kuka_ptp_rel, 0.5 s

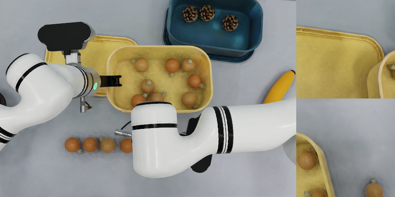R joints 78 109 38 89 59 -87 16, 260 -8 111, 11 1 -99, -97 22 -11, 44. L joints -41 -111 109 81 145 75 -224, 403 71 89, 30 -25 -92, -3 -97 25, 4. Camera 154 15 857, 26 -4 -96, -1 -100 4

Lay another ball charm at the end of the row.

R: PTP_REL {A1 2.15, A2 -0.97, A3 10.77, A4 -17.53, A5 1.61, A6 -0.58, A7 14.24}
R: GRIP(43.6)
L: GRIP(0.0)
